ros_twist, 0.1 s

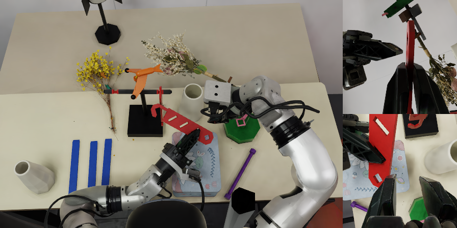R 323 -115 208, 11 50 -86, 98 -19 2, 25. L 289 -75 175, 69 -70 18, 51 29 -81, 5. Camera -9 -3 864, 46 -2 -89, -5 -100 -1

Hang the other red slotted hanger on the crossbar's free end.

right_twist: {linear: {x: -0.020, y: -0.011, z: -0.037}, angular: {x: -0.09, y: -0.05, z: 0.36}}
right_gripper: {position: 0.024}
left_twist: {linear: {x: 0.018, y: 0.092, z: 0.031}, angular: {x: -0.45, y: 0.13, z: -0.05}}
left_gripper: {position: 0.000}
